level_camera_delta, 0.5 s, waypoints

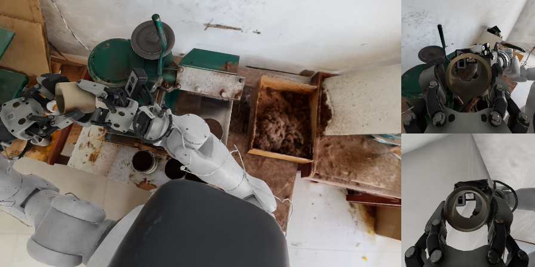R -247 418 177, -87 -41 27, -49 77 -41, 70. L -253 405 172, 86 7 50, 51 -12 -85, 70. Camera 988, 0 97 24, 100 0 0

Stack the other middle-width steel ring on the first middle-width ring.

R500500500500500500550 L501500500500500500482
